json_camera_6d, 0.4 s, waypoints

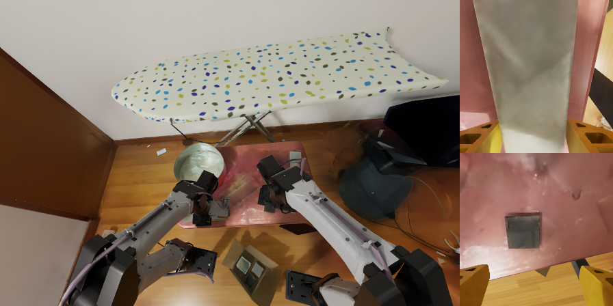R 170 182 614, 14 46 88, 96 16 -23, 71. L -93 249 678, 8 54 83, 4 84 -55, 46. Camera 1206, -11 -52 -85
{"right": {"position": [0.170, 0.182, 0.614], "rotation": [0.242, -0.876, 0.417, 0.960, 0.155, -0.232], "gripper": 0.071}, "left": {"position": [-0.093, 0.249, 0.678], "rotation": [0.996, -0.079, -0.045, 0.042, 0.835, -0.548], "gripper": 0.046}}

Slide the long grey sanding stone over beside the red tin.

{"right": {"position": [0.160, 0.190, 0.624], "rotation": [0.287, -0.855, 0.432, 0.950, 0.194, -0.246], "gripper": 0.070}, "left": {"position": [-0.093, 0.243, 0.675], "rotation": [0.995, -0.060, -0.078, 0.010, 0.848, -0.529], "gripper": 0.000}}
